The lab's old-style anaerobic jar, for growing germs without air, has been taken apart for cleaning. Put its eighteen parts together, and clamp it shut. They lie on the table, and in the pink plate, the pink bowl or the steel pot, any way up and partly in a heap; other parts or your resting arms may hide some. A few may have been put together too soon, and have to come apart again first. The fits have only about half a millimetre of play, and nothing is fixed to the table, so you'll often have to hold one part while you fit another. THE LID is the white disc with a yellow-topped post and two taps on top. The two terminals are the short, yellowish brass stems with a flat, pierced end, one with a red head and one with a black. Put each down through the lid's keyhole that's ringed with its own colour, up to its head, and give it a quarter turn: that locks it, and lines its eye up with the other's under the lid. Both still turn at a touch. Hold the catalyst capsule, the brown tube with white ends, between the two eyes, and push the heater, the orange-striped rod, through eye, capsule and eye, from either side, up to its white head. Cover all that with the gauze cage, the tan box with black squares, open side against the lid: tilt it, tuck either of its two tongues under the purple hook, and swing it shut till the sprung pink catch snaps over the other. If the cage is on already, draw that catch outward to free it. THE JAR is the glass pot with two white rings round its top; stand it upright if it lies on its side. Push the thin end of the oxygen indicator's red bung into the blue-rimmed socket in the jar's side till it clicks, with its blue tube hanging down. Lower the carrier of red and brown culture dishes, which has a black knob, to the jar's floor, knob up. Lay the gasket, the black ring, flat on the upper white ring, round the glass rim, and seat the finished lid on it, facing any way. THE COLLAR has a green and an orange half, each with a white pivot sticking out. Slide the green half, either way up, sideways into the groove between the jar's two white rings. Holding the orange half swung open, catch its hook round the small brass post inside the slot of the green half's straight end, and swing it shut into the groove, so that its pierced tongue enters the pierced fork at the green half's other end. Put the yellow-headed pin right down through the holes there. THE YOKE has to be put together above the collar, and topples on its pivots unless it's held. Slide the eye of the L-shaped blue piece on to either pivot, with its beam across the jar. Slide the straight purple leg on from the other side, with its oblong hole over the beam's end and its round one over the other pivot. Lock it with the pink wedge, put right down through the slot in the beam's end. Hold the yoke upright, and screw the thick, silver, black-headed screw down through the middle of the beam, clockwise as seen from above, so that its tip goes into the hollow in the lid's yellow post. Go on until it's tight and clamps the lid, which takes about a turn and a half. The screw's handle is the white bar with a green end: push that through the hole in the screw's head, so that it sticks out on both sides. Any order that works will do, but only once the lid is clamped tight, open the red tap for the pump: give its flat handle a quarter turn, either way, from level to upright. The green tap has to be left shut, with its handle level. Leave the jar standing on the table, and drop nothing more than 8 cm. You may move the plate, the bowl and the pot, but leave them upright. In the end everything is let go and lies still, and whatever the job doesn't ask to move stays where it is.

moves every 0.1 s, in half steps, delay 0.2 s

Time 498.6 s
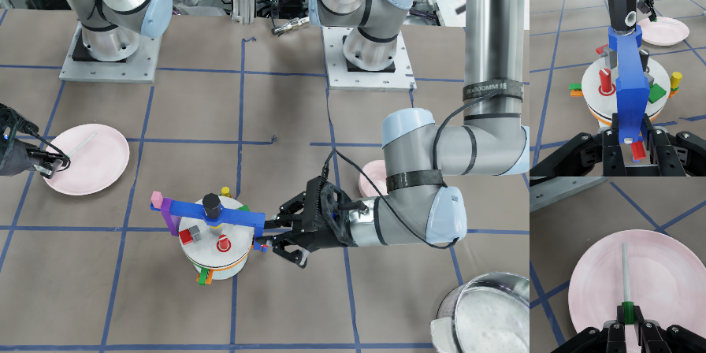C561 R396690364530582548584500446014 L507666313421560512516501599026

hold
R504494488
R515474456498508500490
R535442411498516502490
R562402363496528504490
R589360323496536504490
R580380353496530502490
R603352340498536500490
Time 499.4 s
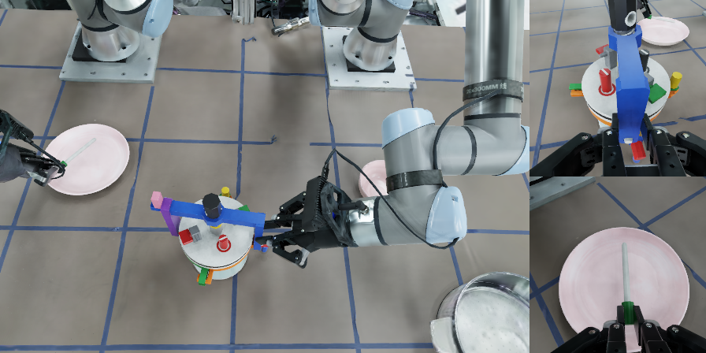C561 R399684355532583545581500441014 L507666313421560512516501599026

R627326338498540498490
R608356372500532498490
R630330370500536498490
R644318380502536496490
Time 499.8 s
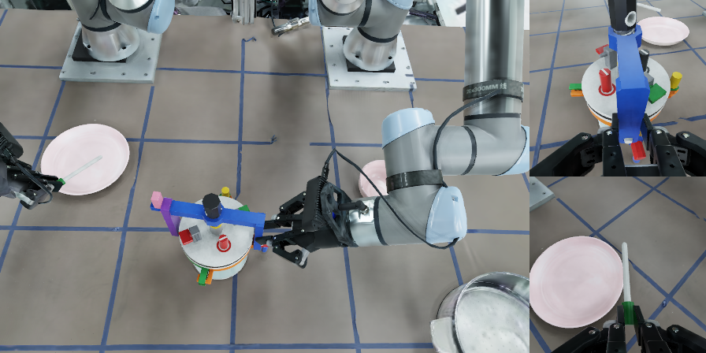C561 R411666335538584538571500430014 L507666313421560512516501599026

R617354410502528496490
R625350420504528494490
R615364438504524494490
R597386452504520494490
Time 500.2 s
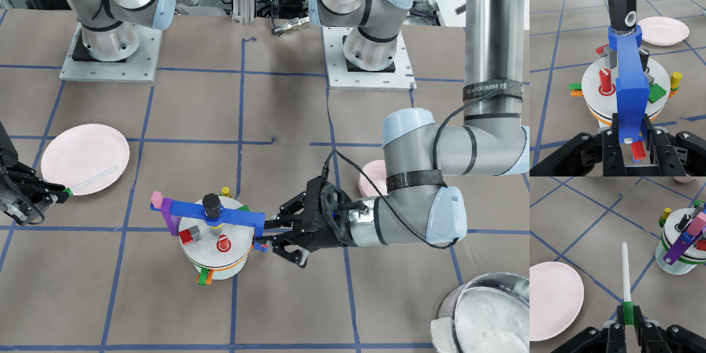C561 R426647321544584532560499420014 L507666313421560512516501599026

R572420469504514496490
R546450481502510498490
R526474492
R514490496
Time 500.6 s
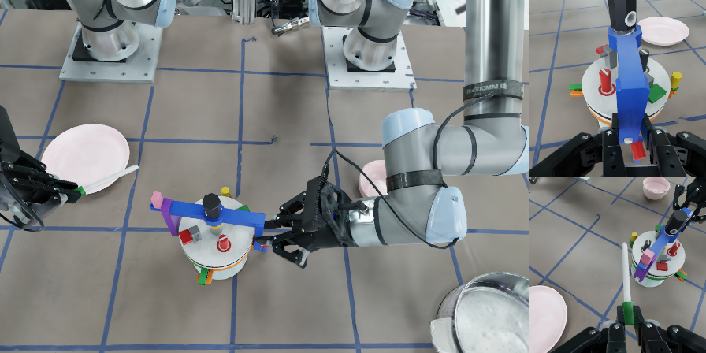C561 R437632314549582529553499415014 L507666313421560512516501599026

R508496500
R506500500
hold
hold
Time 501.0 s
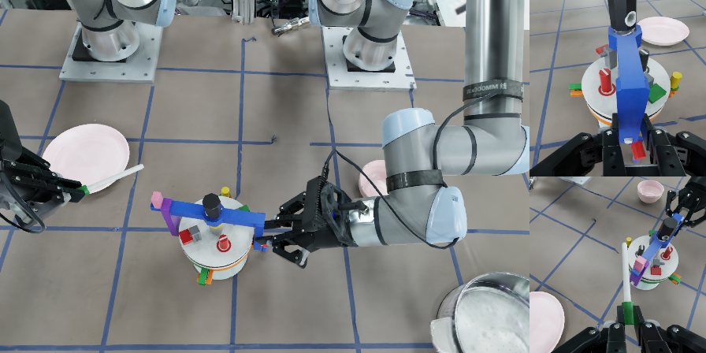C561 R439630313549582529552499414014 L507666313421560512516501599026

hold
hold
hold
R522522484502504498490
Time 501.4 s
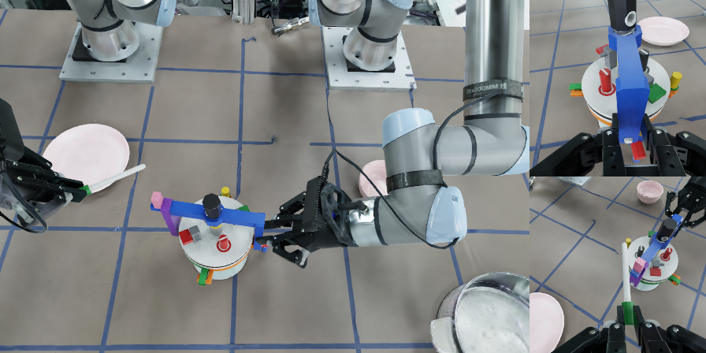C561 R440630313549582529551499414014 L507666313421560512516501599026

R575568455504514494490
R629612430508524490490
R645622430510528490490
R617600446508522492490
R579568467506514494490
R544538483504508496490
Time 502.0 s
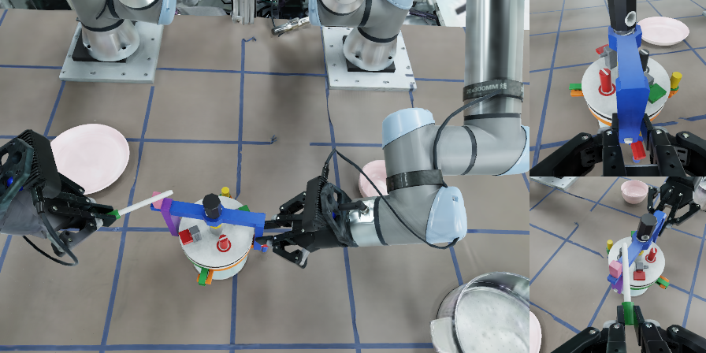C561 R451640307554580526545499411014 L507666313421560512516501599026

R522520494
R510510498
R504506500
hold
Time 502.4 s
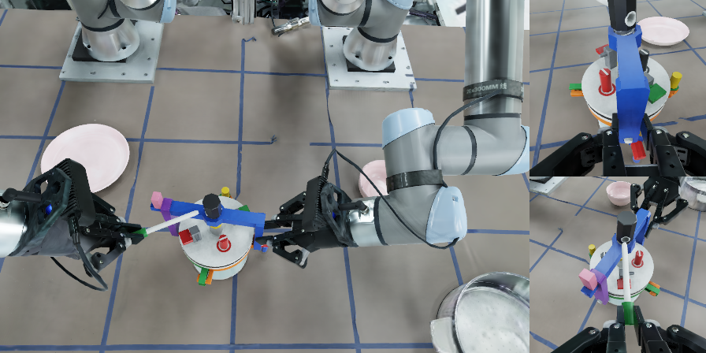C561 R459646303557578525540500409014 L507666313421560512516501599026

hold
hold
hold
hold
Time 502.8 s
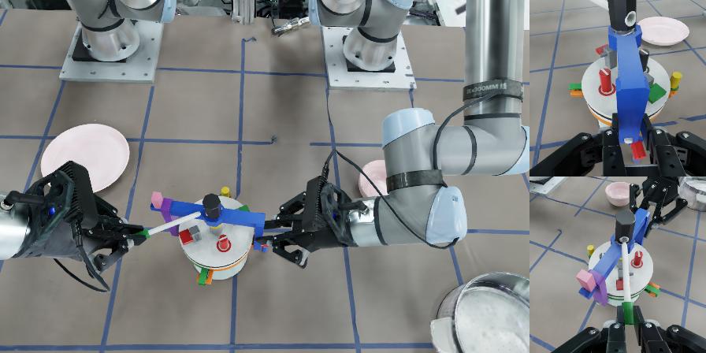C561 R459647304557578525540500408014 L507666313421560512516501599026

hold
R500500500
R502500500
R506502500500498500490
R510502500
R512502500500498498490
R512502500
R512500500
R512500502
R512500502
R512500502
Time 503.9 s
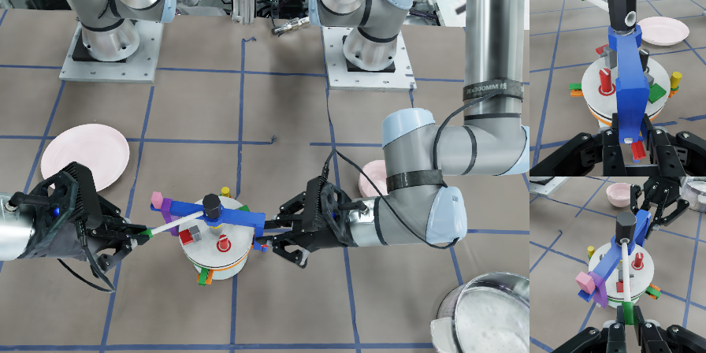C561 R460647304557578526541500409014 L507666313421560512516501599026

R512500504
R512498504
R510498504
R510498504
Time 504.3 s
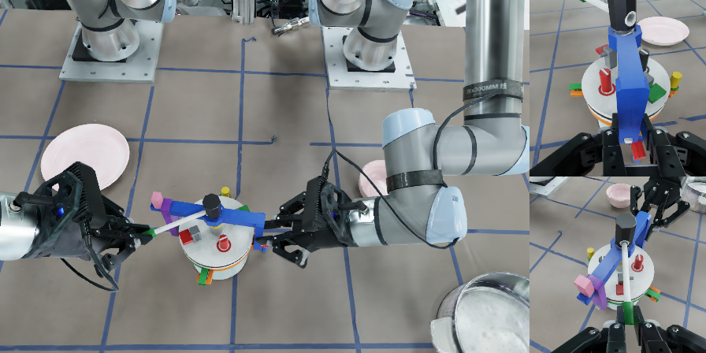C561 R462648304557578526541500409014 L507666313421560512516501599026

R510498504
R510498504
R510498504
R508498502
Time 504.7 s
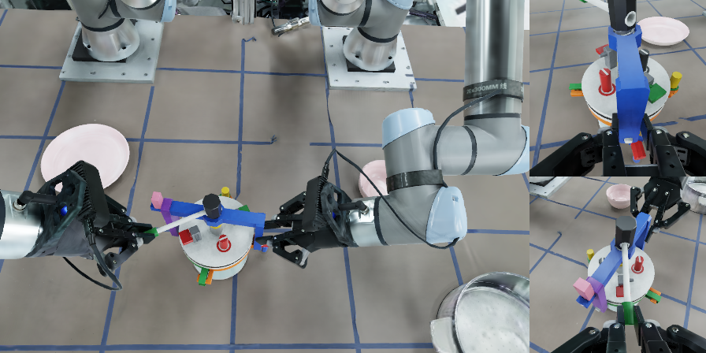C561 R463648304557578526541500409014 L507666313421560512516501599026

R508496502
R510496504
R508496502
R508496504
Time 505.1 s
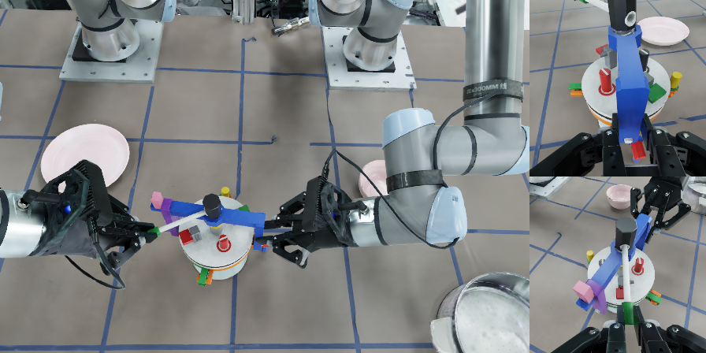C561 R463648305557578526541500409014 L507666313421560512516501599026

R508498502
R510498502
R508498502
R506498502
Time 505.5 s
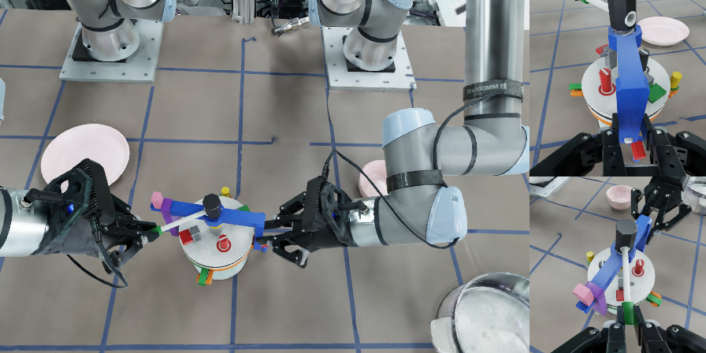C561 R464647305557578526541500409014 L507666313421560512516501599026

R504498502
R504498500
R504496500
R502496500
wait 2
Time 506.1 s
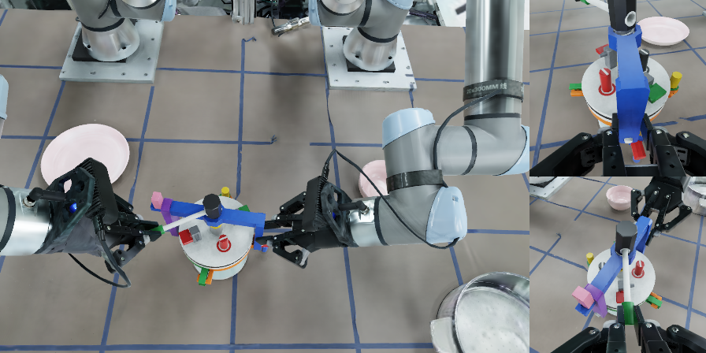C561 R465647305557578526541500409014 L507666313421560512516501599026

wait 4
R504500500
R506500502500498500490
R512500504
R516500506
R522500508500498502490
R524500510
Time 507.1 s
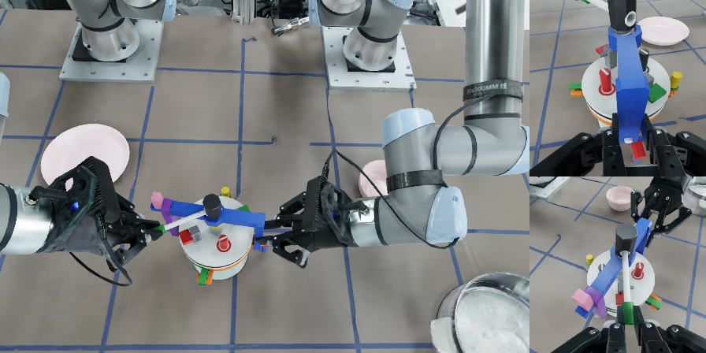C561 R466647306557578526541500409014 L507666313421560512516501599026

R520500508
R520500510
R520502510
R520502512
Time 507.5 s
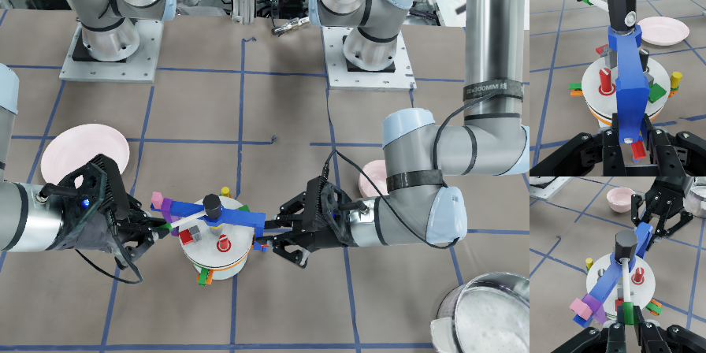C561 R468647306557578526542500409014 L507666313421560512516501599026

R516502510
R516502510
R516502508
R516502508
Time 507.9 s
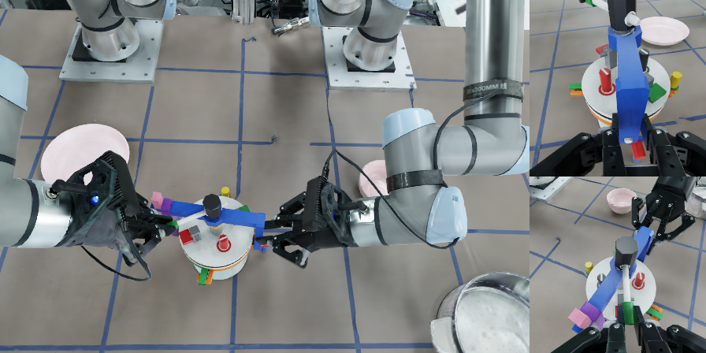C561 R470646308557578526542500409014 L507666313421560512516501599026

R514502508
R514502508
R512502508
R512502506
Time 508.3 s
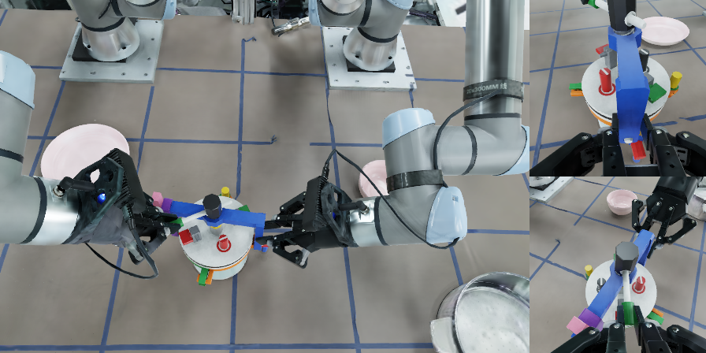C561 R472646308557578526542500409014 L507666313421560512516501599026

R510502506
R510502506
R508502506
R508502506
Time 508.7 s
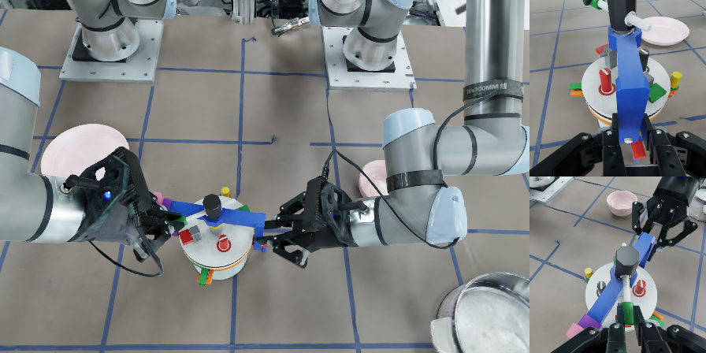C561 R474646309557578526542500409014 L507666313421560512516501599026

R508502506
R508502504
R508502504
R508502504
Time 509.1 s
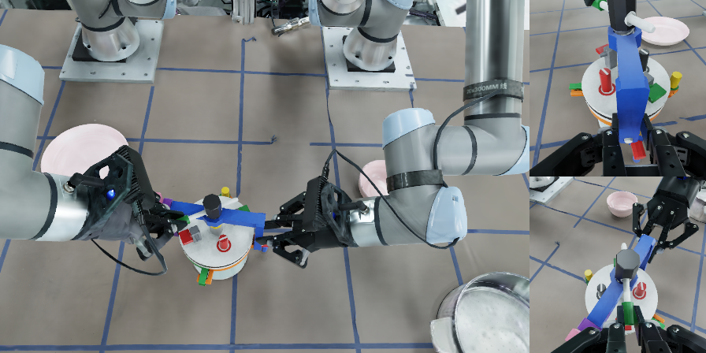C561 R475646310557578526542500409014 L507666313421560512516501599026

R508502504
R508502504
R508502506
R508502504
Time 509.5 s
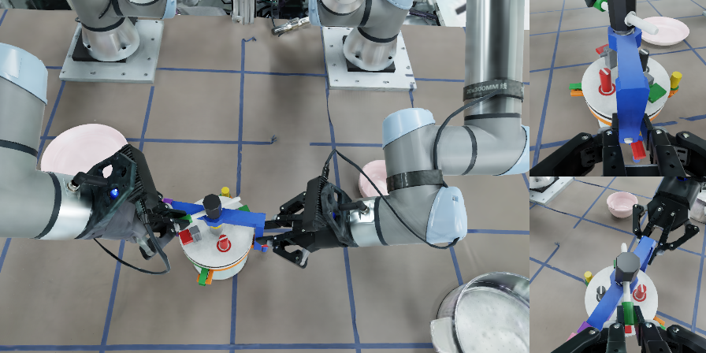C561 R476646310557578526542500409014 L507666313421560512516501599026

R506502504
R504502504
hold
hold
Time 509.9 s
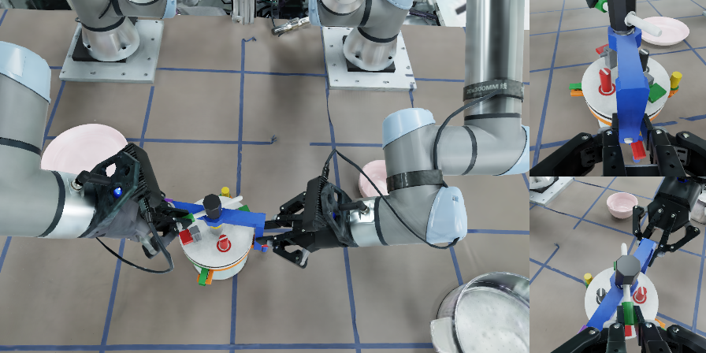C561 R476646310557578526542500409014 L507666313421560512516501599026

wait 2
R500502500500500500517 L498500500500498500514
R498502500500500500517 L500500500500498500514
R498502500500500500517 L500500500500498500514
R498502500500500500517 L498500502500500500514
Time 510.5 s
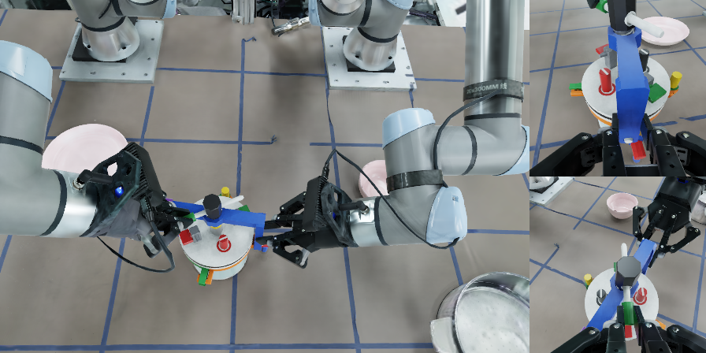C561 R477646311557578526542500409014 L507666313421560512516501599026

R498502500500500500516 L498498500500500500509
hold
R494492496
R490486494
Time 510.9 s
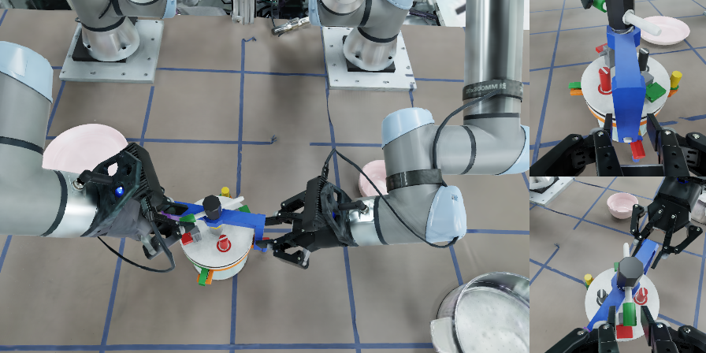C561 R477646311557578526542500409030 L507666313421560512516501599040

R486480492
R484476490
R482472490 L508492498
R478468488 L518484498
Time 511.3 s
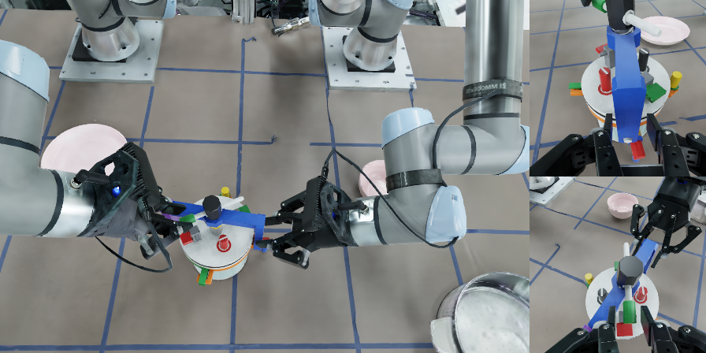C561 R476646310557578526542500409030 L507666313421560512516501599040

R478470488 L524482498
R484476490 L524484496
R488484494 L522486498
R494490496 L518490498
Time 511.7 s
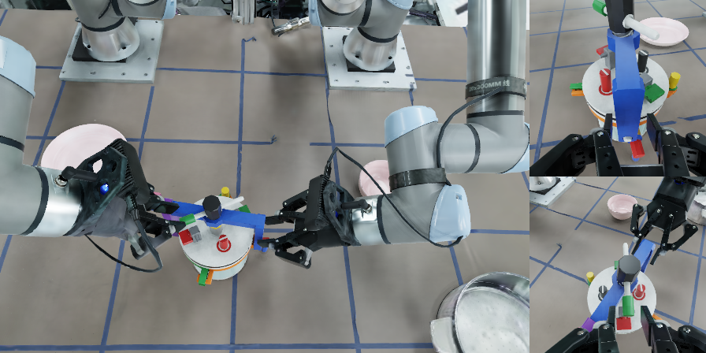C561 R474642309557578526542500409030 L508665313421560512516501599040

R496496498 L514492498
L512494498
L510496498
L510496498
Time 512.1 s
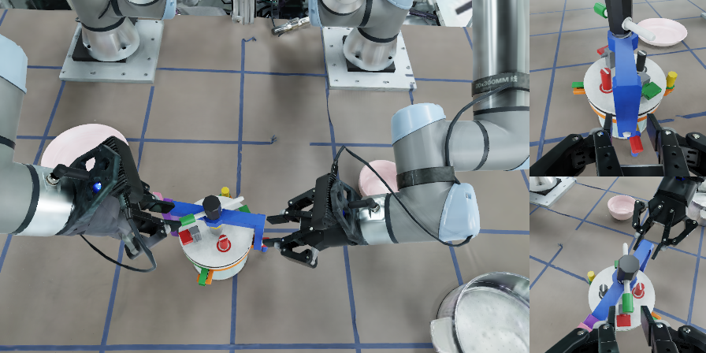C561 R473641309557578526542500409030 L510663313421560512516501599040

L510496498
L510496498
L510496498
L510496498
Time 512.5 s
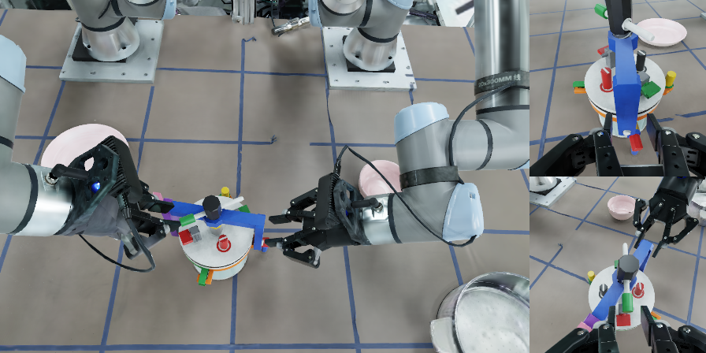C561 R472640309557578526542500409030 L511663313421560512516501599040

L508496498
L508496498
L508496500
L508496500
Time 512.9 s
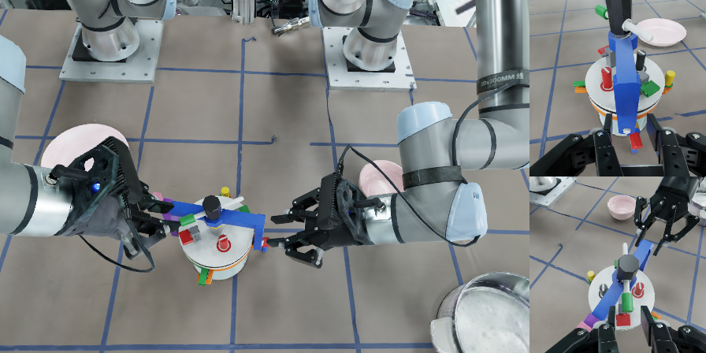C561 R472641309557578526542500409030 L512662312421560512516501599040

L506498500
L504498500
hold
hold
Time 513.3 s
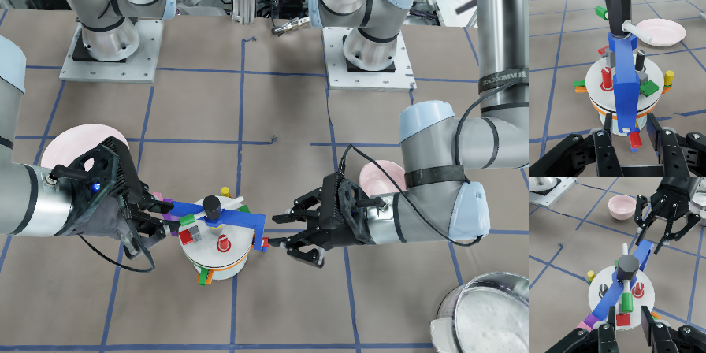C561 R472641309557578526542500409030 L512662312421560512516501599040

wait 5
R500498500504500500500
R500494500512504500500
R498486498524510498500
R498476498538518495500
R494464496552524495500
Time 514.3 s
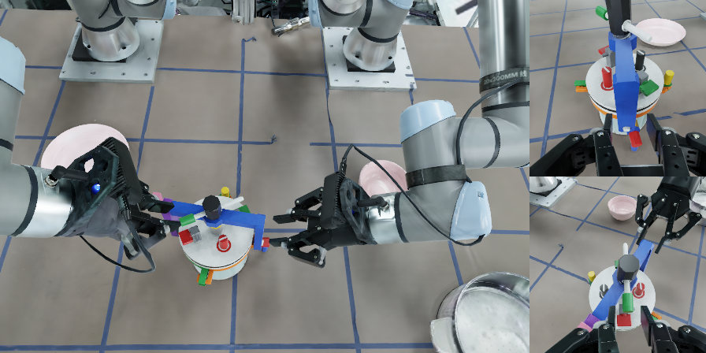C561 R472641309557578528542502409030 L513661312421560512516501599040

R492454498564530493500
R490444498574534493500
R490436498580536495500
R490432498582536495500
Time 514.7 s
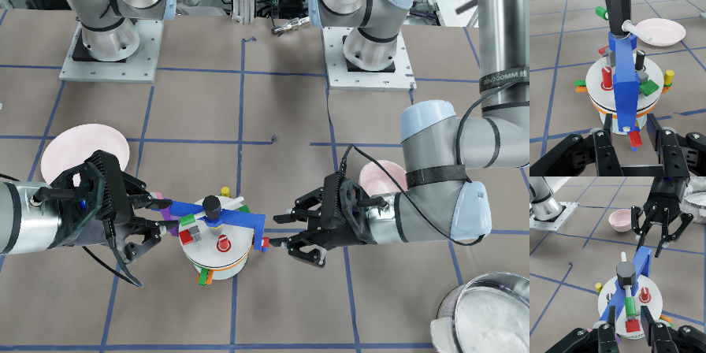C561 R472637309561570537534519408030 L513661312421560512516501599040

R490432496580536497500
R490436496572532497500
R492444496562526499500
R492458496546520499500
